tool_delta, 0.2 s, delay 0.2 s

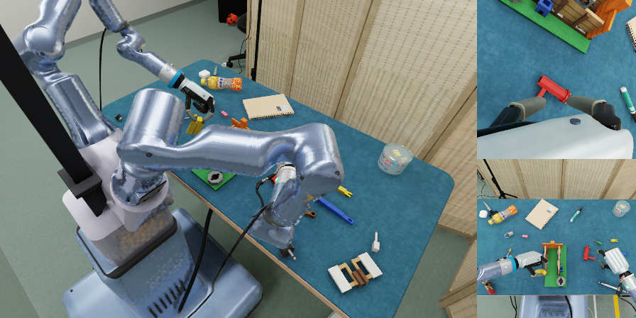R 133 609 563, -17 85 49, 32 -42 85, 25, tips -6 72 133, -4 121 140, -12 86 85, -30 85 81, -49 91 78. L -130 569 695, -2 58 -81, 95 27 17, 14, tips -8 75 133, -6 115 139, 5 86 86, 23 87 81, 41 93 79. Camera 780, 0 73 68, 100 0 0

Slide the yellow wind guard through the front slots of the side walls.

R544514521505500490504t500501500i500500500m500500500 L524509481494488490486t500500500i500500500
